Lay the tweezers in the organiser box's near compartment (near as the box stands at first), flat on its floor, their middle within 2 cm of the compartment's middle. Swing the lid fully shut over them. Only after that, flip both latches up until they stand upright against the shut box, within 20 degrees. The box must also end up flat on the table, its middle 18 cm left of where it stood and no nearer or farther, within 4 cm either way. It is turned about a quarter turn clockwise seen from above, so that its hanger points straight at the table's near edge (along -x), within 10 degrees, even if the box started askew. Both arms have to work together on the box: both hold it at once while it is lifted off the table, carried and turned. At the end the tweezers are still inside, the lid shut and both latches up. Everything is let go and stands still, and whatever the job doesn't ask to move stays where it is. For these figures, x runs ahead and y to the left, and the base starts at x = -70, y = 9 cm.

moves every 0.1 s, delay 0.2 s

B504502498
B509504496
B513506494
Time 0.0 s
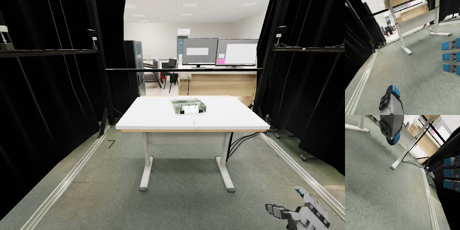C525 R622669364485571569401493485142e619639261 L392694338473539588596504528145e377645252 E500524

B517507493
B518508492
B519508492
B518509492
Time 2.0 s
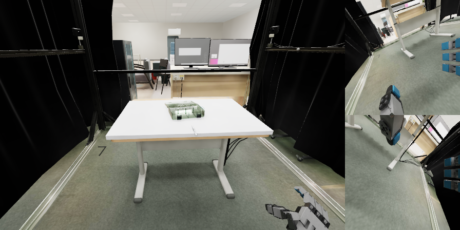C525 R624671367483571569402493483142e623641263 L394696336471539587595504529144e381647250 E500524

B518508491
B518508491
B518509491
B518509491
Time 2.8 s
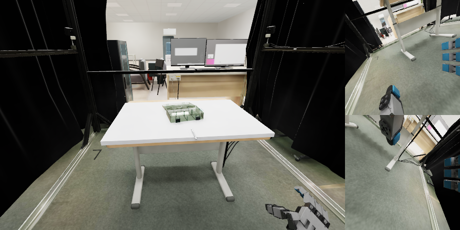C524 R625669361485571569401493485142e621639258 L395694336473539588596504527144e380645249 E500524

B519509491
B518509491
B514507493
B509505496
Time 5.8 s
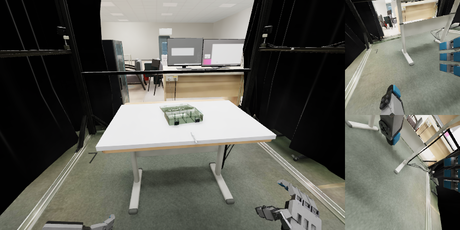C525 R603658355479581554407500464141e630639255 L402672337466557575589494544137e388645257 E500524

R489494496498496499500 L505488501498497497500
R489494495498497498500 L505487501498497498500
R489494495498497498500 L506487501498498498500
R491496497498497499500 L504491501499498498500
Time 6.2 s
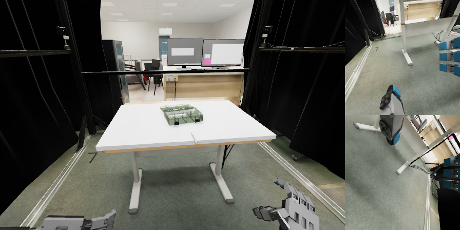C525 R598655354479583551409502459141e631638255 L405667337466561571587493548137e389644259 E500524

R492495497498497499500 L504491501499498498500
R490494496498497499500 L505489501498498498500e498499502
R488494496499496499500 L506488501498497497500e498499502
R488494496499496499500 L505488501498497497500
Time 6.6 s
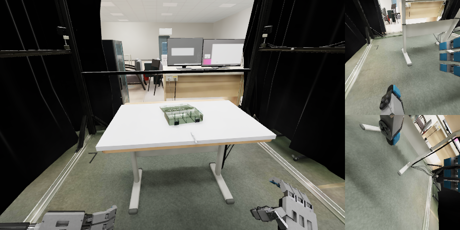C525 R593652352478585547411502454141e632638255 L407662337466565568585491552137e391643261 E500525

R489494496498497498500 L505488501498498498500
R489493496498497498500 L506488501499498498500
R488493496498496499500 L506487501499497497500
R492495497498497499500 L504491501498498498500
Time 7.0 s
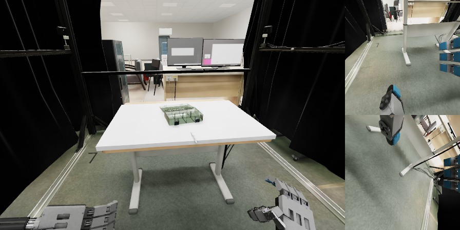C525 R589650350478587544413503450141e632638255 L409657337465568565583489555137e391643263 E500525

R492495497499497499500 L504491501498498498500e497499503
R489494496499497499500 L505488501498497498500e498499503
R489494496498497498500 L505488501499498498500
R488494496498496499500 L506488501499498497500
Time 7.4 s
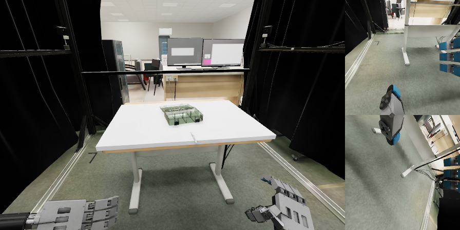C525 R585647349478589541416504446141e632638255 L411653338465571561580489559137e393642265 E500525

R488493496498496499500 L506488501498497497500
R489493495498497498500 L506487501498497498500
R488492495498497498500 L506486500497497498500
R491494497498497499500 L504489500498498498500
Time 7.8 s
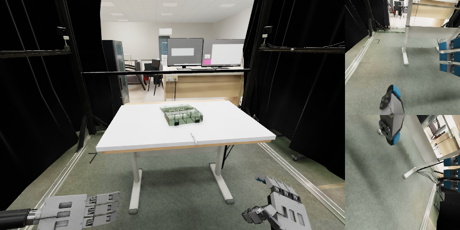C525 R580646347478590537419504441141e631637255 L414649338466574558577487562137e395640266 E500525

R492494497498497499495 L504490501499498498495
R490493496498497499500 L505488501498498498495
R489491496498496498500 L506485500497498497500
R488493496498496498500 L506487501498497497500e503485494
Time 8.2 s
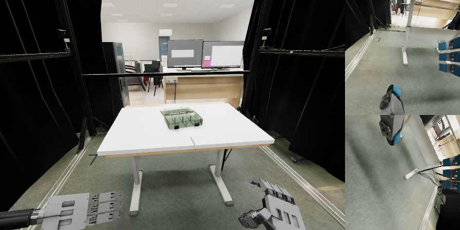C525 R576647346478592533422504438135e631636256 L417648339467578554575487565130e397639266 E500525

R489492495498497498500 L506486500498497497500
R489491495498497499500 L505486500498498498500
R488493496498496499500e498483500 L505487501498497498500e505484494
R492493497499497499500 L505489500498498498500
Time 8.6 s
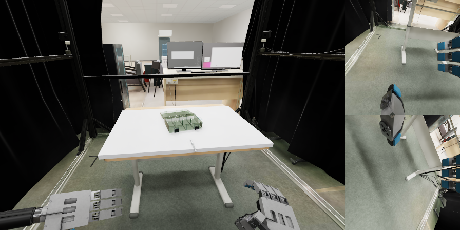C524 R570648343479594528426504432135e630634255 L419646338468581549571486569130e399637264 E500525

R479485492497494497500 L511476501495496494500
R482488493497494497500 L509479500496495496500
R477482491496493497500 L511472503496495495500e490478491
R483487492496495497500 L510479499496495496500e487481485
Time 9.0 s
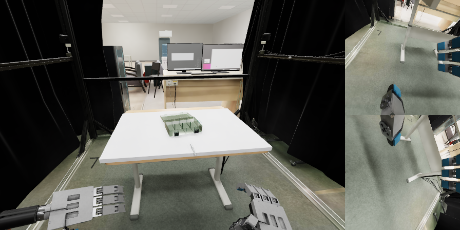C525 R561651342480595524431504428135e625635257 L419646341470585544567485573131e397638266 E500524

R478479490496493498500 L511473501496496495500
R485484492497495497500 L509478498496495497500
R480479491497494498500 L511472503496495495500e477479489
R485485492497495497500 L510479499496495497500e472480483
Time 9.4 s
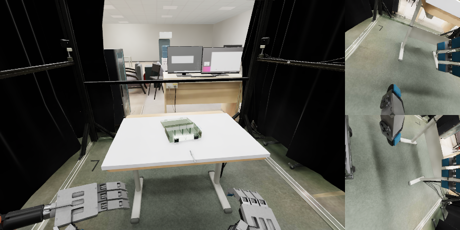C524 R554653337483597516439502421135e624634257 L427644341475591534559486579131e395637262 E500524

R482476490496495498500 L511474500496496496495
R488481492497496497500 L509479498496495497495
R483474490497495498500 L511472502496495495500e431469491
R489482491497497497500 L509478498496494497500e422467488
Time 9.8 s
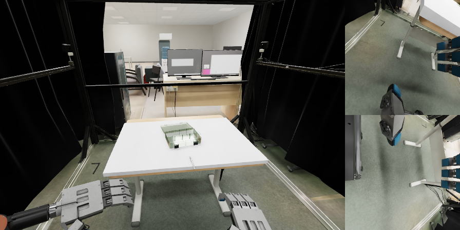C524 R546651333487599509445501416135e621630257 L430640341480594527551487585125e378632257 E500524

R488473490497497499495 L510476495496494498500e408444507
R485460483495495496495 L518460497492491493500e374391554
R485452481495496498500 L517457497490490492500
R488452482496497499500 L512454501490491490500e440389562
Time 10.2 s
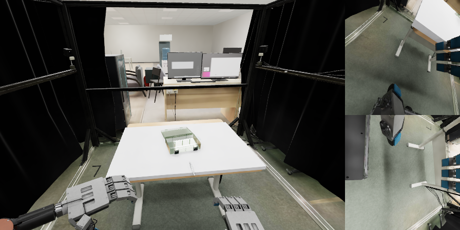C525 R545657327492600504449499414129e620640255 L440645340486597519544489589126e356630261 E500524

R492473490 L507463502496492493500e470421534
R493472490498499500500e492474490 L510457504495494491495e493450515
R498478492e498470488 L508470503497496495495e506476498
R497491497e508469490 L503489499500494501500
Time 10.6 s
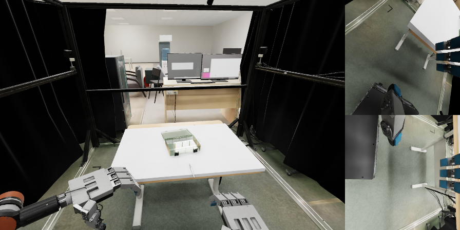C525 R540645322494600499451496413129e612638255 L444634342496600506534496594122e337608278 E500524

R498478491498499498500e500469491 L509479500496496495500
R498478492e500469491 L509479500496496495500e516494488
R497491498e508468492 L504490498499494501500e514493484
R499478492498499498494e500469492 L510478500496496495500e519494487
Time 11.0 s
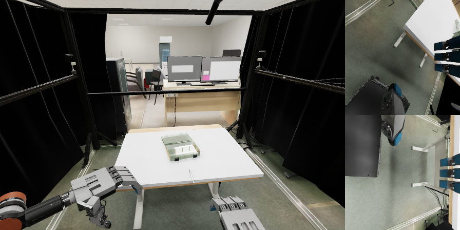C524 R541646319494600497453494412130e613636251 L448635340500600502529498596120e343611273 E500524

R498478492498499498494e500468492 L510478500496495495500e519494485
R497491498e508468494 L503491498499494502500e518493480
R498478491499499499500e500468493 L510479500496495496500e522492485
R498478491e500468493 L510478499496495496500e525493482
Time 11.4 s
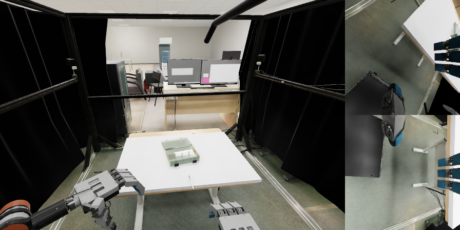C525 R538651315496600495453494412123e612637247 L450640340505600498524501597120e348621268 E500524

R498491497e506468494 L503489497499494501500e524493475
R501498500e506478497 L501496497499496501500e515493482
R501498500e502487499 L500497498e506493492
L500497499
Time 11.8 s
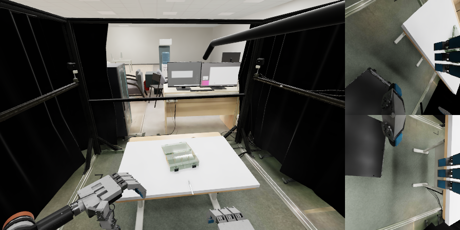C524 R537657314496600494454493411123e612640247 L450646340507600496518503598120e353629262 E500524

hold
R500502500
R500502500
hold
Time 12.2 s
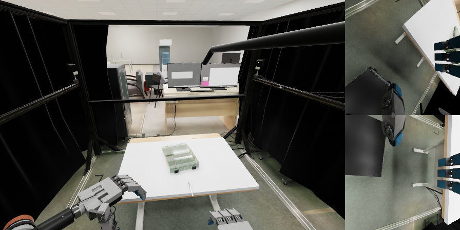C525 R534658314497600494454493412123e610640246 L448647340506600496519503598120e351630261 E500524

hold
E500628
E500628
E500584
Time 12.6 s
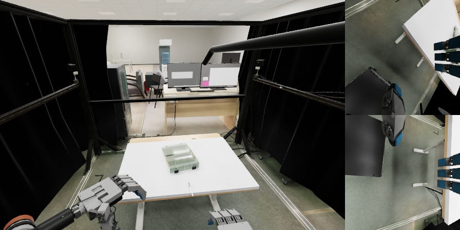C525 R534658314497600494454493412123e610640246 L448647340507600496519503598120e351630261 E500534

E500524
hold
hold
B505501500
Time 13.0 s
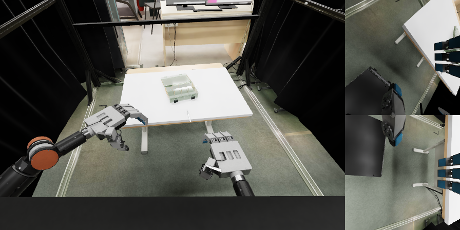C550 R539648314497600494454493411123e615630246 L453637339507600496519503598120e356620261 E500550

B510502500
B515503500
B518504500
B519505500
B519506500
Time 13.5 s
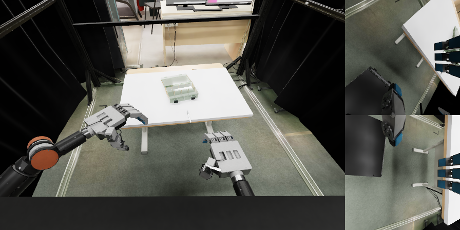C550 R539648315497600494454493411123e615630247 L452637341507600496519503598120e356620262 E500550

B519506500
B520506500
B520506500
B520506500
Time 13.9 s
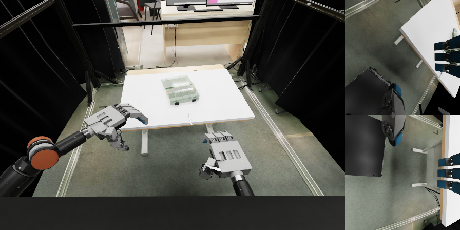C550 R537655312497600494454493412123e613637244 L451644338507600496519503598120e354627260 E500550

B520506500
B520506499
B519506499
B519506500
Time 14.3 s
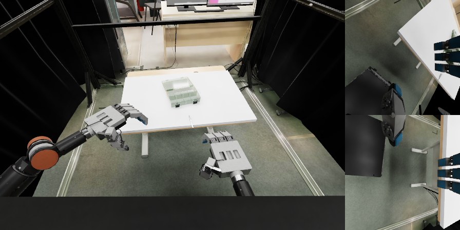C550 R536654313497600494454493412123e612635245 L450643339507600496519503598120e353625261 E500550

B519506500
B520506500
B520505500
B520505500
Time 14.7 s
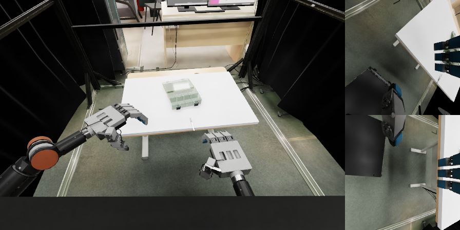C550 R536655312497600494455493411123e612637245 L449644337507600496518503598120e354627258 E500550

B520505500
B519506499
B519506499
B519506500
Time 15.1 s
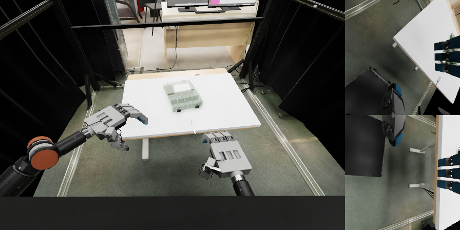C550 R535653313497600494454493411123e611634245 L449642339507600496519503598120e352625260 E500550

B520506500
B520506499
B520506499
B520506499
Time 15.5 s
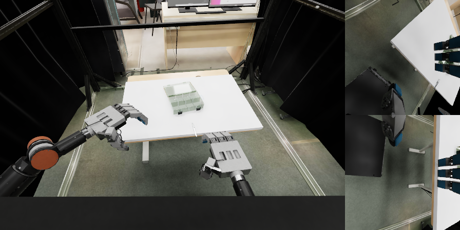C551 R534656311497600494454493411123e610637244 L448645337507600496518503598120e352627258 E500550

B520506500
B519506500
B519506499
B519506499
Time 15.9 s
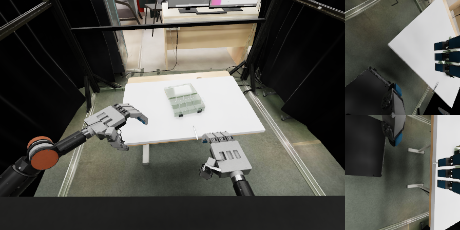C550 R536653313497600494454493411123e612634245 L450642339507600496519503598120e353625260 E500550

B520505499
B520505500
B520505499
B520506499
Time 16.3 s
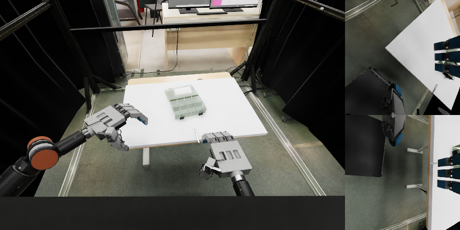C550 R536655313497600494455493411123e613636247 L449644338507600496518503598120e354627259 E500550

B520506499
B519506499
B519506500
B519506500
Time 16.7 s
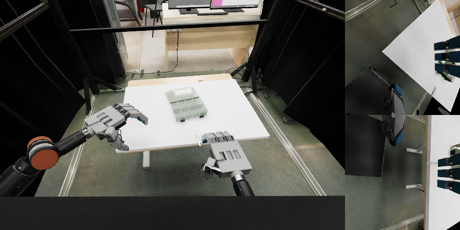C550 R536653314497600494455493411123e612634247 L449642339507600496518503598120e354624260 E500550

B520506499
B520506499
B520506499
B515504500
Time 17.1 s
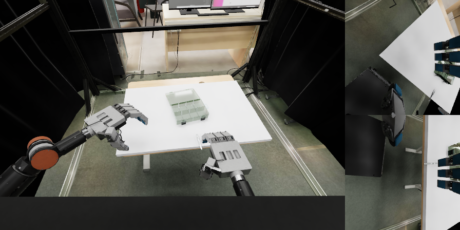C550 R542654312497600494454493411123e618635245 L455643338507600496518503598120e359626258 E500550

B510503500
B505502500
hold
hold
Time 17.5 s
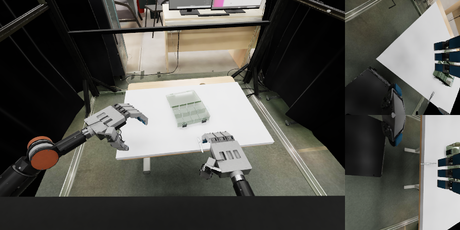C550 R540656316497600494455493411123e616638249 L453645342507600496518503598120e357628262 E500550

hold
R497502496
R494504491
R493505489499501501500
R493506489
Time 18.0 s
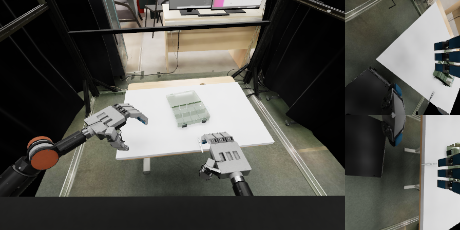C550 R539657314497600494455493411123e615638248 L453645341507600496518503598120e357628262 E500550

R493505489
R493505489
R493505489500500501500
R495503492
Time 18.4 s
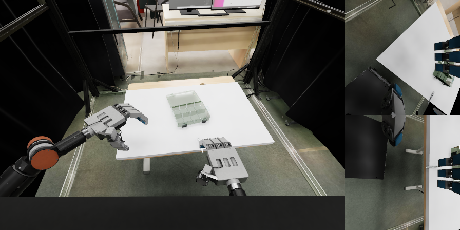C550 R536660310496600493454492412123e613638245 L453645341507600496518503598120e357628262 E500550

R497506494
R497508495
R497508495
R496507495
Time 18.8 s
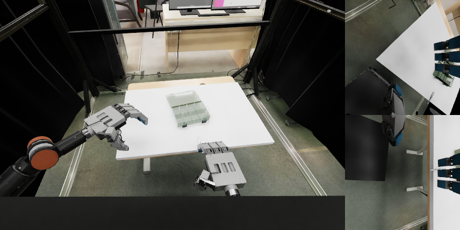C550 R534663307495600493454492412123e612638244 L453645341507600496518503598120e357628262 E500550

R497507495500500501500
R498506496
R498506496
R498504497
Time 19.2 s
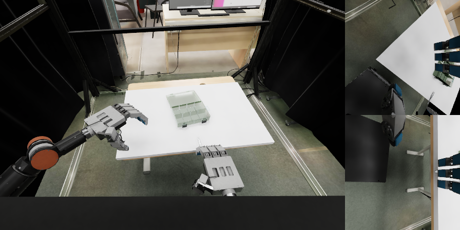C550 R533665305494600493454491412123e612638243 L453645341507600496518503598120e357628262 E500550

R499504499
R500504500
R500504500
R500504500
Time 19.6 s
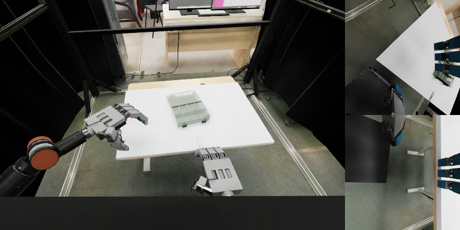C550 R532667304494600493454491412123e612638242 L453645341507600496518503598120e357628262 E500550

R500504500
R500503500
R500503500
R500503500
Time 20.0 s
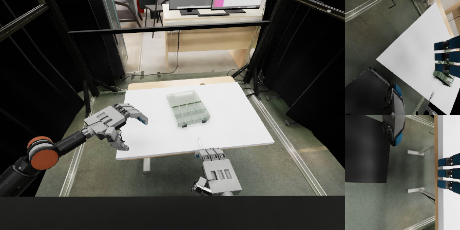C550 R532669304494600493454491412123e612638242 L453645341507600496518503598120e357628262 E500550

R500502500
R500502500
hold
R500502500
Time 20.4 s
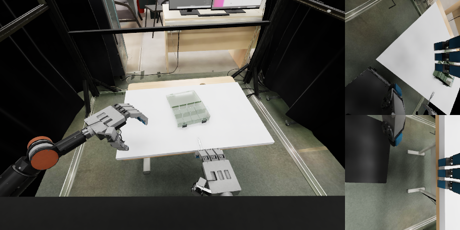C550 R532670304494600493454491412123e612638242 L453645341507600496518503598120e357628262 E500550

R500502500
R500502500
R500502500
R500502500e500499506
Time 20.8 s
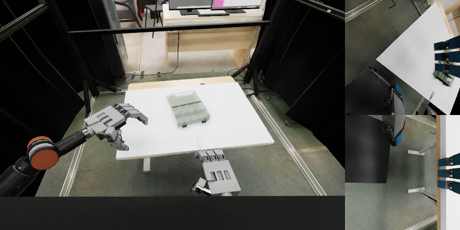C550 R532671304494600493454491412123e612638243 L453645341507600496518503598120e357628262 E500550

R500502500e500499506
R500501501
R501501500
hold
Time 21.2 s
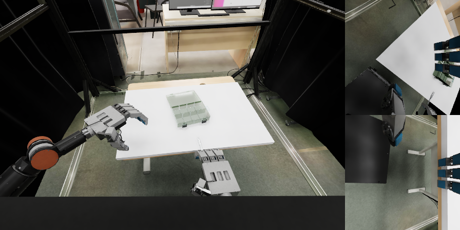C550 R532672304494600493454491412123e612638244 L453645341507600496518503598120e357628262 E500550

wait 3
R499500501
R499500502
R500499503
R500499503
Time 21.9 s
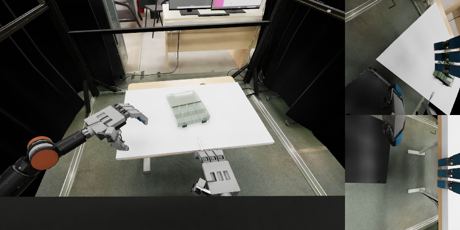C550 R532673304494600493454491412123e612638244 L453645341507600496518503598120e357628262 E500550

R500500502
R499500502
R499499503
R500499502
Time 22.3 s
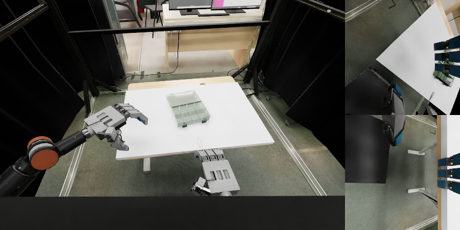C550 R532673305494600493454491412123e612638245 L453645341507600496518503598120e357628262 E500550

R500500502
R500500502
R500500503
R499500503
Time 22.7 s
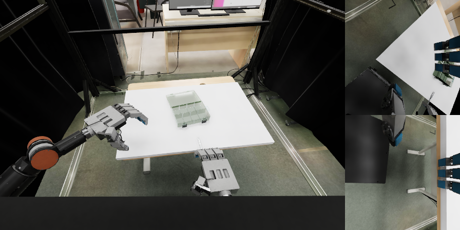C550 R532672306494600493454491412123e612638245 L453645341507600496518503598120e357628262 E500550

R499500503
R500499503
R500499502
R500500502
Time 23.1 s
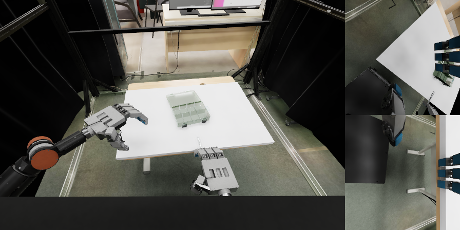C550 R532672307494600493454491412123e612638246 L453645341507600496518503598120e357628262 E500550

R500500502
R500500503
R499500503
R499499503
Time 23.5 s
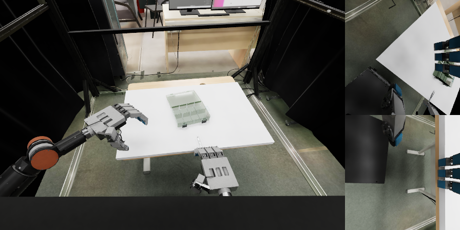C550 R532673308494600493454491412123e612638246 L453645341507600496518503598120e357628262 E500550

R500499502
R500500502
R500500503
R500500503
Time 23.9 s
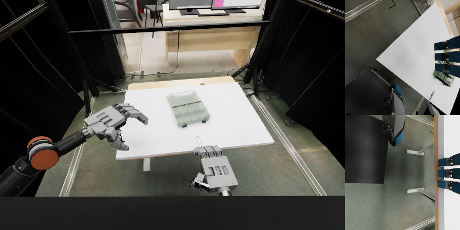C550 R532672309494600493454491412123e612638247 L453645341507600496518503598120e357628262 E500550

R499500502
R499500502
R500499503
R500499503e501499507
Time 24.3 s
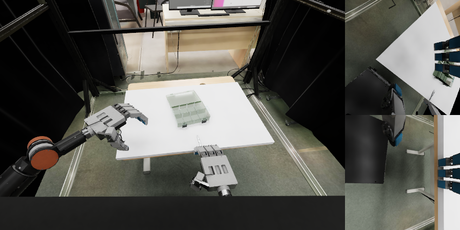C550 R531673310494600493454491412123e612638248 L453645341507600496518503598120e357628262 E500550

R500500503e500499507
R499500503
R499500503
R500499502
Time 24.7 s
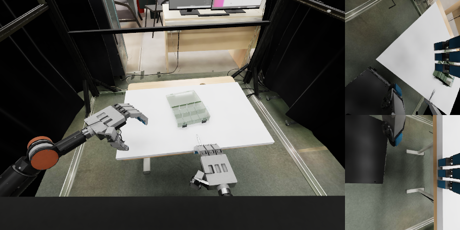C550 R531673311494600493454491412123e612637249 L453645341507600496518503598120e357628262 E500550

hold
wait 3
R500494498
R500487495
R501479499500501501500
